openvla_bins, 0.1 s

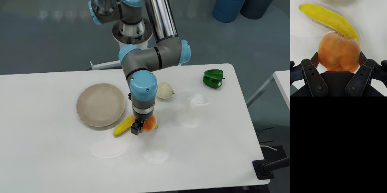R -6 105 832, -2 47 88, 44 -79 43, 81. Camera 854, 1 -48 -88

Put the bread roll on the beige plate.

110 119 132 128 127 126 234
